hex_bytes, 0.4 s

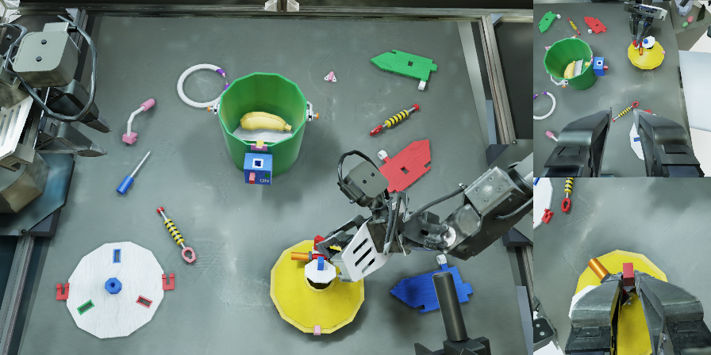R 84 748 251, -65 72 25, 65 36 66, 9. L -206 529 312, 63 78 -2, -3 -1 -100, 25. Camera 836, -1 90 44, 100 1 0

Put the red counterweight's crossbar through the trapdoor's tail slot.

802800801800800800FFF800800800800800800958
